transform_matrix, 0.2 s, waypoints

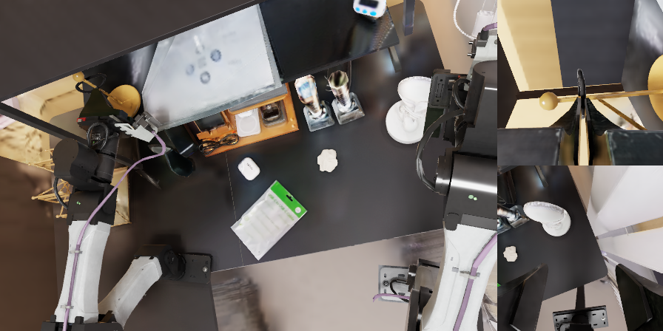R 270 -351 391, 72 -10 -68, -14 -99 0, 76. L 352 359 362, 100 3 -9, -9 0 -100, 4. Camera 20 -239 1083, 22 32 -92, 7 -95 -31
right matrix: 0.675 -0.143 0.724 0.270 -0.100 -0.990 -0.102 -0.351 0.731 -0.004 -0.683 0.391; gripper: 0.076
left matrix: 0.027 -0.086 0.996 0.352 -1.000 0.003 0.028 0.359 -0.005 -0.996 -0.085 0.362; gripper: 0.004

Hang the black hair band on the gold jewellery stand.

right matrix: 0.676 -0.142 0.723 0.270 -0.099 -0.990 -0.101 -0.351 0.730 -0.003 -0.683 0.391
left matrix: 0.034 -0.094 0.995 0.352 -0.999 -0.005 0.034 0.360 0.002 -0.996 -0.094 0.361; gripper: 0.018
